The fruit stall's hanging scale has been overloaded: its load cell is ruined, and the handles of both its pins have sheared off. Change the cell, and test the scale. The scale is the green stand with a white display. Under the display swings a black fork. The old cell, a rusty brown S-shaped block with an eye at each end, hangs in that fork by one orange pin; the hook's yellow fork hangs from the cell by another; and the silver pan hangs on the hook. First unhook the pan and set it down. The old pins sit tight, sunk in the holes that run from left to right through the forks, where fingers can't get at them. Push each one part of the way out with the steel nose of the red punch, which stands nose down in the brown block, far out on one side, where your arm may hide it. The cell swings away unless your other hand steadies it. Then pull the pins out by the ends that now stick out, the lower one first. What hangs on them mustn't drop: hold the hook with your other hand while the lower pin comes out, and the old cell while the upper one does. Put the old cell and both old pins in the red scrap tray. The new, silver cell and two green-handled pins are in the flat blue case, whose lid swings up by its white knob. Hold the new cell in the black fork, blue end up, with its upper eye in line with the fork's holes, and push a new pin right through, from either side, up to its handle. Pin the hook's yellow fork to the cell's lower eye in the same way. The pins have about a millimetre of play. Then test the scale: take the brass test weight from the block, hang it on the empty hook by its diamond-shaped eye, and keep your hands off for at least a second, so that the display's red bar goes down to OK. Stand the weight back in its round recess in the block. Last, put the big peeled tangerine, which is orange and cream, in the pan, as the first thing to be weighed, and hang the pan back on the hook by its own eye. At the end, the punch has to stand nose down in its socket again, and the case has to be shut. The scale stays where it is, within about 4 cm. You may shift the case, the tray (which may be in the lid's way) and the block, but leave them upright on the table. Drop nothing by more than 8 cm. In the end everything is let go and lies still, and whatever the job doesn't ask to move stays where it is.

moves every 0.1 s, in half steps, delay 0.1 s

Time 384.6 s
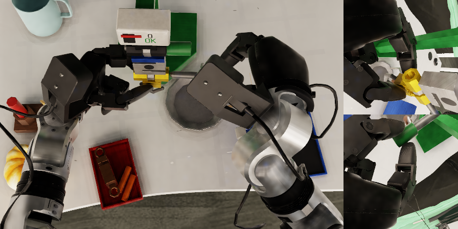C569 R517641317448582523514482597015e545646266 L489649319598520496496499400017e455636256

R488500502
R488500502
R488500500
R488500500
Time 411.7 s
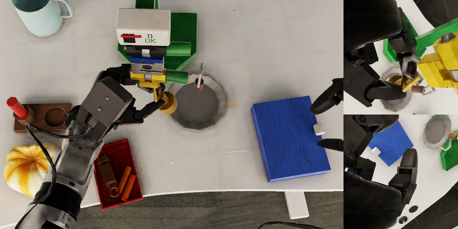C569 R553648300428569496494500600038e581639239 L493662318592539509509500400014e456639253

L522480499503500494490
L524484500
L523490497
L525492498
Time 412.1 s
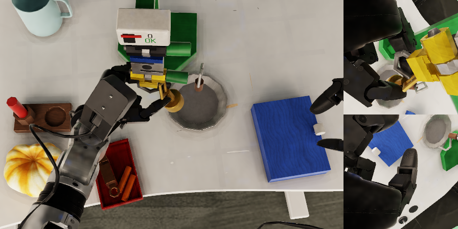C569 R553648300428569496494500600038e581639239 L496661319592538510510500401014e457639253

L523492497
L519492497
L512492498
L509492497
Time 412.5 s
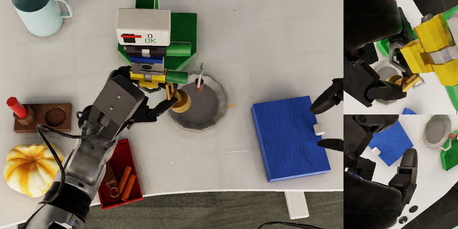C569 R553648300428569496494500600038e581639239 L498661318592538510510500401014e458639254

L508492499
L506492499
L506492499
L506492499
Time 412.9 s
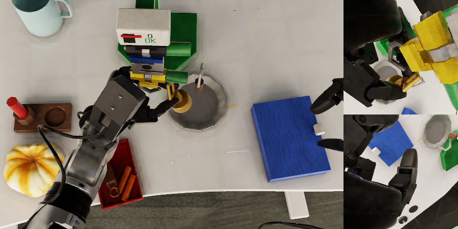C569 R553648300428569496494500600038e581639239 L499660318592537509510500401014e458639253

L504496499
hold
hold
hold
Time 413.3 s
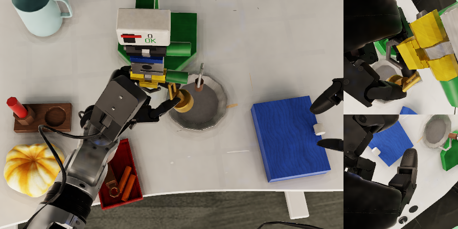C569 R553648300428569496494500600038e581639239 L499660318592537509510501400014e458640254

L500520500498502498490
L498542500498506500490
L490564502498504502490
L481570505497500508490
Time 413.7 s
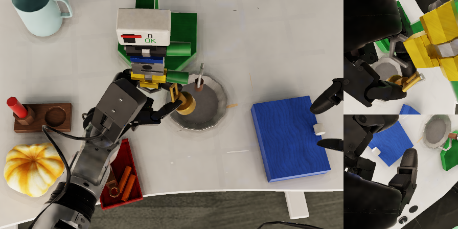C569 R553648300428569496494500600038e581639239 L500665318593535507508500400014e460640255

L462560512496486514490
L443550518495474519490
L432540522497466522490
L430534524497462522490
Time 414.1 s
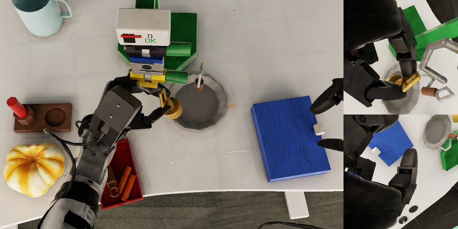C569 R553648300428569496494500600038e581639239 L493673321589543517519499402014e463641256

L431530518494462523490
L431526512494462523490
L435520504494462523490
L443512503497466522490
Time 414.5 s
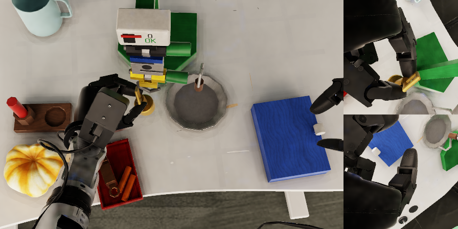C569 R553648300428569496494500600038e581639239 L481678323577554535541501409014e461641254

L459506502496476516490
L465510503496480514490
L467514501496482514490
L467518501498484514490
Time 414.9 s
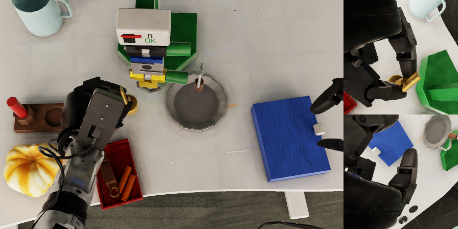C569 R553648300428569496494500600038e581639239 L475679324567560544553503415014e460641252

L478520499498490510490
L486522498497494506490
L490520498
L492520501
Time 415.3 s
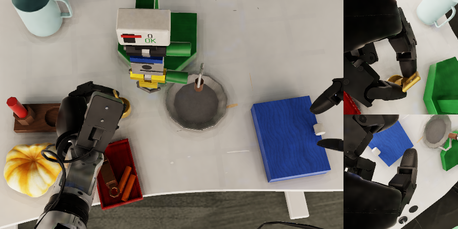C569 R553648300428569496494500600038e581639239 L473682323563562547557503418014e461642253

L494514501
L494508499
L494504499
L496502499499502504540
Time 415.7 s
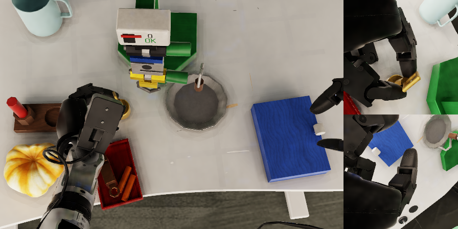C569 R553648300428569496494500600038e581639239 L473684323563562547557504418014e462641254

L496502499499502504540
L496502499499502504539
L494508497497500504528
L495510495494500515519
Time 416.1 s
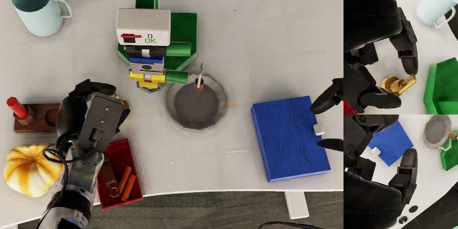C569 R553648300428569496494500600038e581639239 L473683324563562547557505418043e462641254

L497506495492502527513
L503502496490504537509
L503504496488504541508
L503504496487508543506
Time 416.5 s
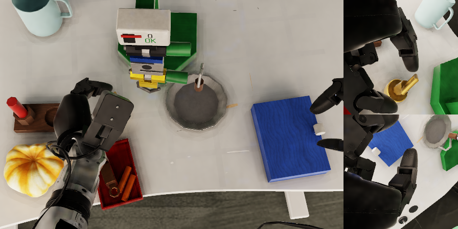C569 R553648300428569496494500600038e581639239 L473684323551575543554511416050e460641254

L500502498489510545506
L498502498492518541505
L500502498492526537505
L498500498493532531505
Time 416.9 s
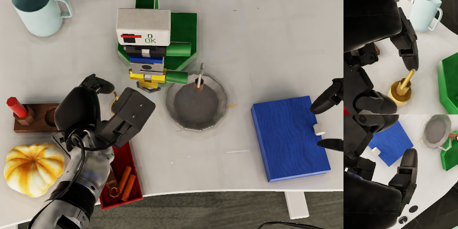C569 R553648300428569496494500600038e581639239 L472684323535587534541518411051e459639256

L500500498492536529505
L500500498492538527505
L502502498494538527505
L498504498494536527505
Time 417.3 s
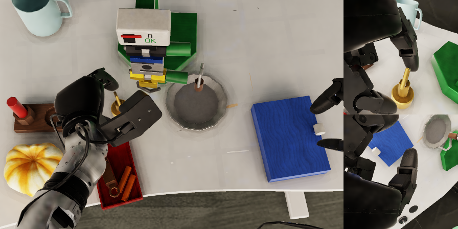C569 R553648300428569496494500600038e581639239 L473683324527593524517520403051e457635259

L498502500494536527505
L496502499494534525505
L494502499494530523505
L494502497496518516505
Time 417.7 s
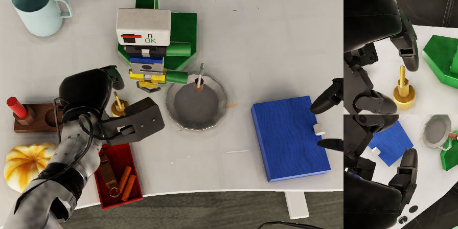C569 R553648300428569496494500600038e581639239 L474683324517597516493517402051e456633261

L492502499497506508505
L494500501500500502505
L495498503500498500505
L493498503
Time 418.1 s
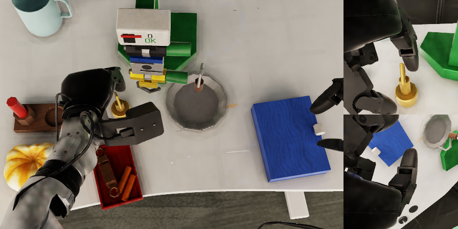C569 R553648300428569496494500600038e581639239 L473683323515598514488516402051e456632262

L493498503
L495498503
L495498503
hold
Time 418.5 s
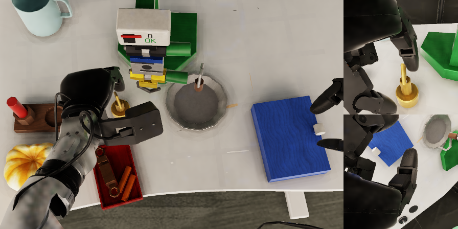C569 R553648300428569496494500600038e581639239 L473683324514598514489516402051e456632262

hold
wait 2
L506508499500500500496
L512518498
L510516498500502502460
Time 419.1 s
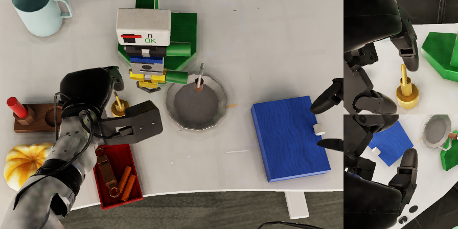C569 R553648300428569496494500600038e581639239 L474684324515598514490516402051e457632262

L503510496500502502460
L499504496500502502460
L500502498500502502476
R481508521498494502500 L500504498500500502489
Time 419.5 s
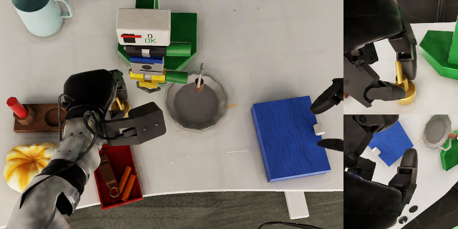C569 R553648300428569496494500600038e580639241 L474685324514598514490516402015e458633262

R463518543497486504500 L500504498500500502489
R449528557495480505506 L488492496500500502489
R451534557495480503506 L479480493
R451532553495482503505 L475472494
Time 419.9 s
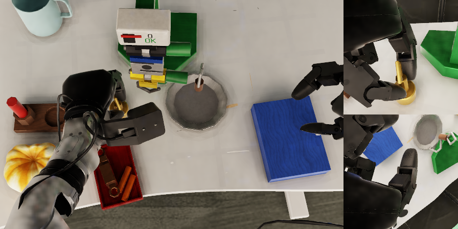C569 R545650309426566488484500599039e578640250 L471684323512598513490514402015e456632262

R451534553495482503506 L468472497501494496490
R449534555495480503506 L456478497503486494490
R451532553497480504506 L446484498503482496490
R449530553497480504506 L453484501503476496490
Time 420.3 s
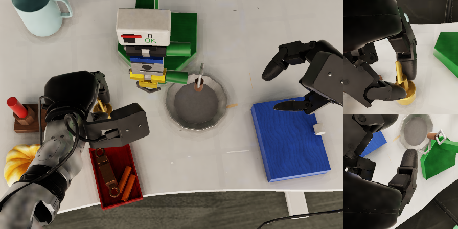C569 R536654319426563479473501596040e573640262 L464682321511599513494514401015e452631259

R449530555497480504506 L465484503505474497490
R449528555497480504505 L471484504505472497490
R446534546498480502500 L469484503505468497490
R439540539500480502500 L467484505505464497490
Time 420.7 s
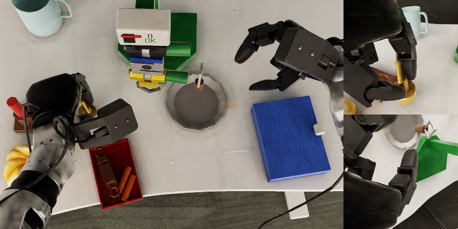C569 R528659329426560470463501593041e565637273 L458681320509599515509514401015e450631257

R449534527500484502500 L471484504505470497490
R455536503500490500496 L469484503504468499490
R457536487 L467484503504466499490
R461520488504496499500 L473486504502472498490
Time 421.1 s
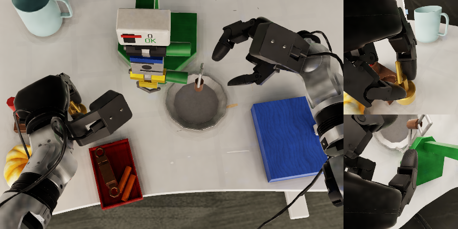C569 R520666330427559465459502591041e558635279 L453680320506598516528514405015e450631256

R478504497 L473486504502470498490
R490494502 L471486502504466499490
R490492502 L475486504504474499490
R490492502 L475486502504474499490
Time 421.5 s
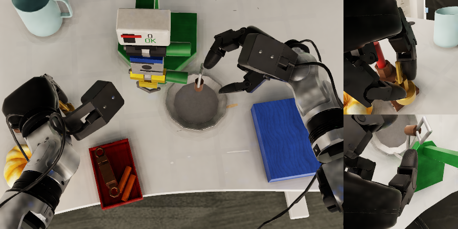C569 R518668329427559466459502591041e556636278 L449678319503598517544514411015e450632256

R491492503 L477488503504476499490
R493492503 L473486502504474501490
R496494501 L481490503504482501490
L487498504502488500490
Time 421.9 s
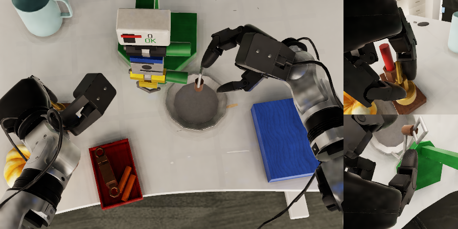C569 R517667330428560466457501590041e556636278 L446678319501598517555514418015e451632257

L491504507504492499490
L489506506504492499490
L491506507504492501490
L491506505504494501490
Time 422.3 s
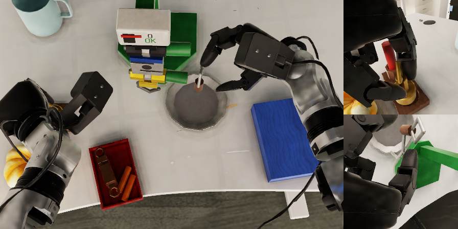C569 R517667330428560466457500590041e556636278 L444680319501598517559514420015e452633257

L495500505
L495494507
L499494506
L499494506
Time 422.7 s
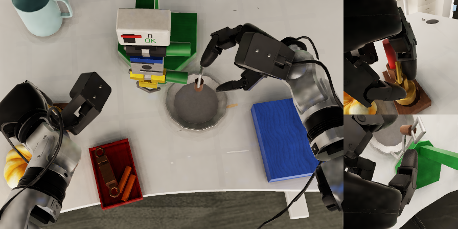C569 R517667330428560466457500590041e556636278 L444681319500598518560514421015e453633258

L499494506
L499494506
L499494506
L499496504
L499496504
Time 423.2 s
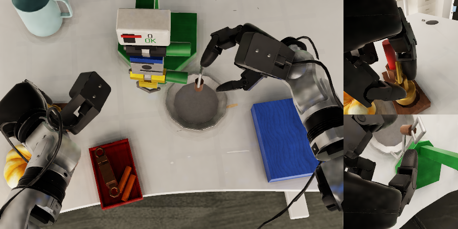C569 R517667330428560466457500590041e556636278 L444680319500598519560515421015e453633258

hold
hold
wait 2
L500502500497500495490
L500504500493500491490
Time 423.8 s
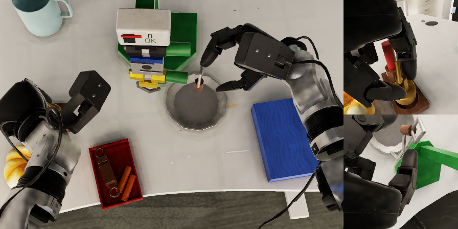C569 R517667330428560466457500590041e556636278 L443680320501598519560515421015e453633258

L500510500493500491490
L500514498497500495490
L500514498
L502512498
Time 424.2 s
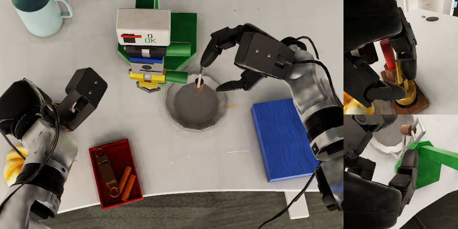C569 R517667330428560466457500590041e556636278 L444681320504598517561511421015e454633259

L500512498
L500512500
L500512500
L500512500
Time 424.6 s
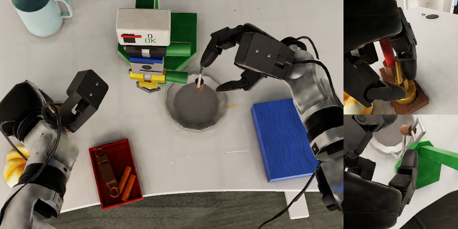C569 R517667330428560466457500590041e556636278 L444683320505598517561511422015e455633259

L498510498
L500500500500500500490
L500500500
hold
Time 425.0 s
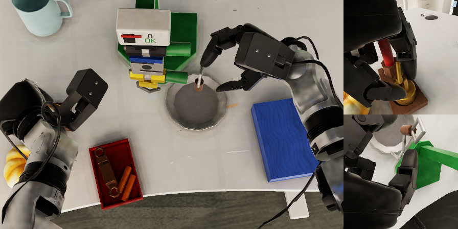C569 R517667330428560466457500590041e556636278 L443683321505598518561512422015e455633260

hold
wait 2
R488510496 L500500500500500500530
R477520490498502500500 L500500500500500500530
R472528488498504498500 L500500500500500500524
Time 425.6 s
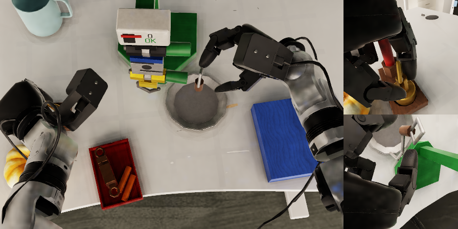C569 R515668329427560465457500590041e555637278 L443682321505598519561512422024e455633260

R472530488498506498500 L501504496500500500516
R481518495500504498460 L505480493498500500512
R490508498502502498460 L509458491498500500509
R502504500500502498472 L513434484498500500512
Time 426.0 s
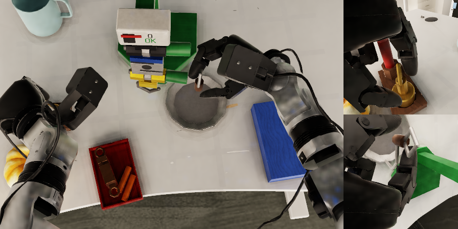C569 R511671327427560467460501591014e553638277 L443679321503598519561513422034e453632259

R500502500500500500490 L518428476498500498511
R500502500500500500490 L516438476498500498510
R500502500500500500490 L506452462500508488517
L490462446501516478516
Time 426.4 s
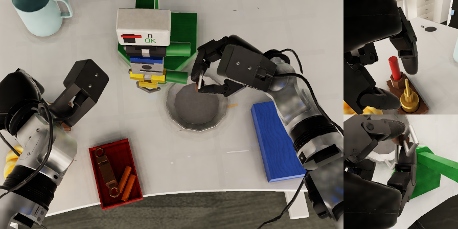C569 R511671327427560467459501591014e553639276 L445668317505598518559512420042e446628253

R499480492500504500490 L475474440506524473522
R497458481500508500490 L482486449509530467518
R489458456502518500490 L482494457511532467523
R481464440506526501490 L478492460511530469519
